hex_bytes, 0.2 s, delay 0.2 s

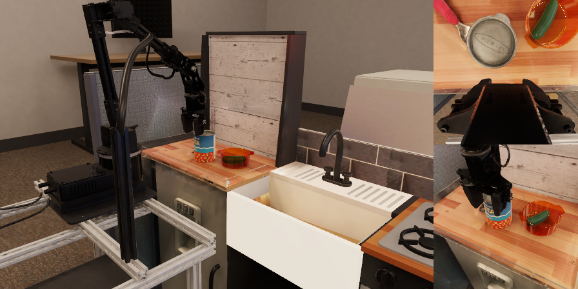R -63 243 947, 5 100 6, 65 1 -76, 42. Camera 346, 0 29 96, 100 0 0

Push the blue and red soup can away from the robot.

7F27BC82880585A8323E6
